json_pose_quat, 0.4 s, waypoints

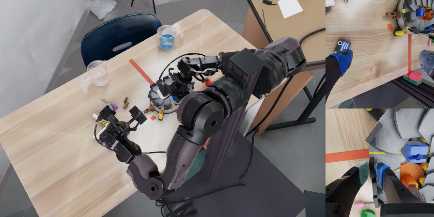R 261 10 69, 3 19 -98, 99 -11 1, 9. L 239 242 156, 41 -51 -75, -8 -84 53, 92. Camera -261 462 1105, 43 -31 -85, -59 -81 0
{"right": {"position": [0.261, 0.010, 0.069], "rotation": [0.058, -0.741, -0.665, -0.075], "gripper": 0.009}, "left": {"position": [0.239, 0.242, 0.156], "rotation": [0.280, 0.936, 0.023, 0.212], "gripper": 0.092}}

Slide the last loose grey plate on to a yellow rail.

{"right": {"position": [0.258, 0.011, 0.068], "rotation": [0.062, -0.740, -0.666, -0.072], "gripper": 0.017}, "left": {"rotation": [0.280, 0.936, 0.023, 0.213], "gripper": 0.093}}
